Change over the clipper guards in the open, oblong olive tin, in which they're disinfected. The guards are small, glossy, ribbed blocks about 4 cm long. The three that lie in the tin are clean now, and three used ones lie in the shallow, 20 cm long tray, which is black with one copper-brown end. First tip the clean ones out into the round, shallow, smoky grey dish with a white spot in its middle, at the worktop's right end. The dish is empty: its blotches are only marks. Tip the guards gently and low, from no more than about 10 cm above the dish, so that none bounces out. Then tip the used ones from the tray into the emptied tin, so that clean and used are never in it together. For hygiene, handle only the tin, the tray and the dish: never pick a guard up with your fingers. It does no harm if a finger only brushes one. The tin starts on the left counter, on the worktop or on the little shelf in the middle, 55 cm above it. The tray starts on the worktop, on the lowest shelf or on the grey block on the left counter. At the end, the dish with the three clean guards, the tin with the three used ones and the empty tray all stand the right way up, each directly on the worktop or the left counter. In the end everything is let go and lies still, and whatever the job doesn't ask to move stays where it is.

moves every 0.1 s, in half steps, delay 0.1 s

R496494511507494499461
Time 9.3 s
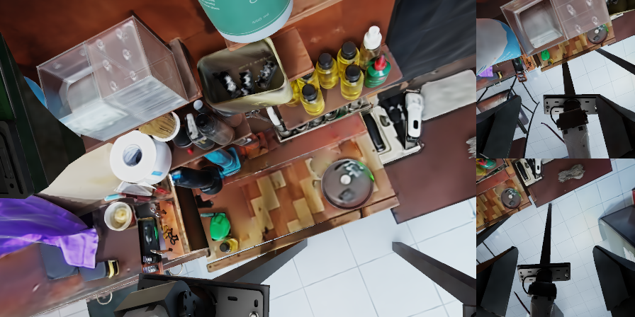C572 R579565280504589546600499493087 L439565265502588547600500496087

R490486520516490498461
R470490531520478497476
R447492535527464496500
R419496534532450496500
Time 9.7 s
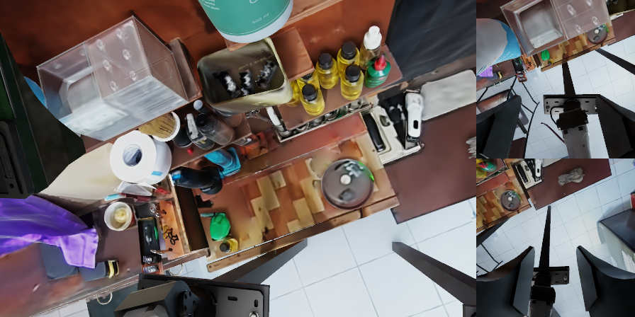C572 R577566282502588548600499497048 L439565265502588547600500496087

R407496534534444496500
R395498536536440495500
R392502539538436496500
R386508536540436497500
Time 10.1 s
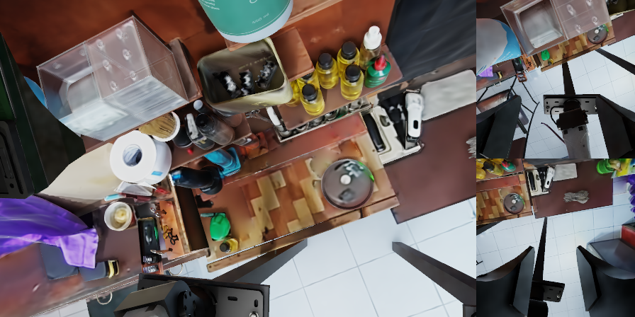C572 R561572285488582555596496528048 L439565265502588547600500496087

R387506534542436497500
R383502533544436498500
R382498532545434501500
R380500530545434501500
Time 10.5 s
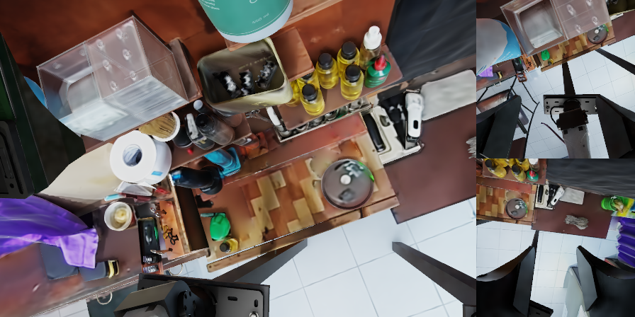C572 R544579287470576558582489556048 L439565265502588547600500496087

R379500527547434502500
R374506523545434501500
R373510522544434503500
R371508520546436503500
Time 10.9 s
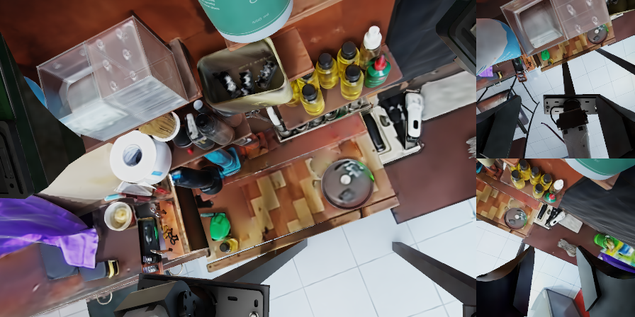C572 R528586287455571555563481576048 L439565265502588547600500496087

R371508515547436506500
R369510510547436506500
R366512507547436506500
R367514503546436508500
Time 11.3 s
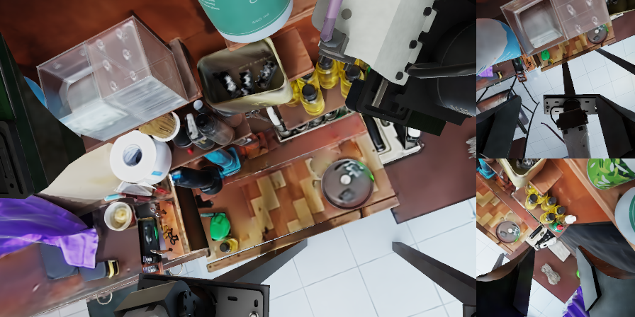C572 R511593286439563548537468588048 L439565265502588547600500496087

R367516498546436508500
R375516495544438509500
R377516490542442508500
R390516490538448509500
